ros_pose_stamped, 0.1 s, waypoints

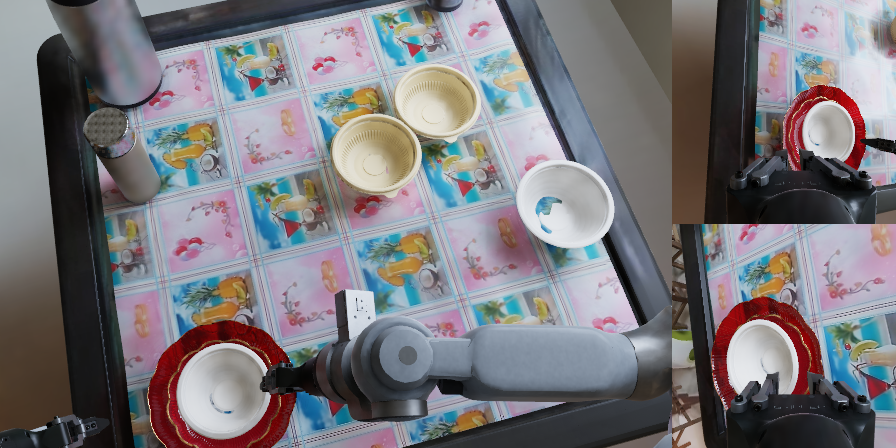R 269 69 80, 18 47 -87, -15 -86 -49, 33. L 261 290 165, 22 -41 -89, 2 -91 42, 15. Camera 98 24 1038, 37 -9 -92, -25 -97 0
right_pose: {position: {x: 0.2686, y: 0.0689, z: 0.0802}, orientation: {x: -0.961, y: 0.094, z: -0.067, w: 0.250}}
right_gripper: {position: 0.0333}
left_pose: {position: {x: 0.2612, y: 0.2896, z: 0.1649}, orientation: {x: 0.971, y: 0.031, z: 0.104, w: 0.213}}
left_gripper: {position: 0.0148}

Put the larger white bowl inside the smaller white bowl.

right_pose: {position: {x: 0.2686, y: 0.0689, z: 0.0802}, orientation: {x: -0.962, y: 0.093, z: -0.068, w: 0.249}}
right_gripper: {position: 0.0340}
left_pose: {position: {x: 0.2617, y: 0.2896, z: 0.1648}, orientation: {x: 0.971, y: 0.033, z: 0.104, w: 0.211}}
left_gripper: {position: 0.0147}
